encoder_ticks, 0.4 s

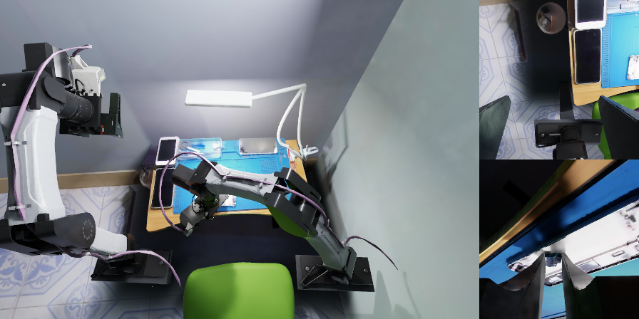R joints 66 129 102 -63 0 -77, 205 59 19, 1 -1 -100, 60 80 -1, 15. L joints 11 85 110 -87 6 10, 274 351 307, 48 -1 -88, 0 -100 1, 87. Camera -106 -11 845, 50 1 -87, 4 -100 1
2795,3515,3203,1329,2054,1170,15,2175,3014,3302,1056,2115,2158,87

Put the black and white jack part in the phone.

2793,3523,3206,1327,2050,1168,29,2175,3014,3302,1056,2115,2158,87
